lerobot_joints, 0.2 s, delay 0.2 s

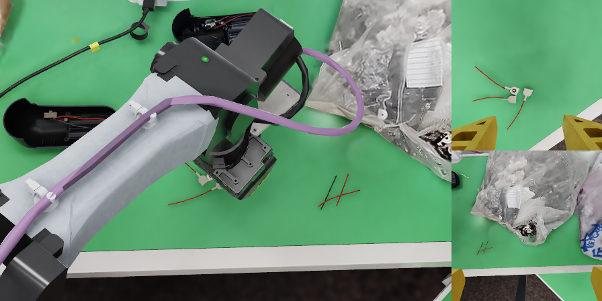R joints -13 78 98 -83 -6 -10, 277 -277 307, 46 -1 -89, -2 -100 0, 93. L joints -39 105 79 -58 0 4, 276 3 82, 8 -6 -100, -69 -72 0, 46. Camera 18 1 856, 33 0 -94, -3 -100 -1
{"right_j1.pos": -12.8, "right_j2.pos": 77.7, "right_j3.pos": 98.2, "right_j4.pos": -83.3, "right_j5.pos": -5.5, "right_j6.pos": -10.1, "right_grip.pos": 100, "left_j1.pos": -39.4, "left_j2.pos": 105.1, "left_j3.pos": 78.7, "left_j4.pos": -57.8, "left_j5.pos": 0.1, "left_j6.pos": 4.2, "left_grip.pos": 49}

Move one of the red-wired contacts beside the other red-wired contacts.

{"right_j1.pos": -12.8, "right_j2.pos": 77.7, "right_j3.pos": 98.2, "right_j4.pos": -83.3, "right_j5.pos": -5.5, "right_j6.pos": -10.1, "right_grip.pos": 100, "left_j1.pos": -48.3, "left_j2.pos": 95.4, "left_j3.pos": 88.5, "left_j4.pos": -68.3, "left_j5.pos": -15.3, "left_j6.pos": -45.7, "left_grip.pos": 50}
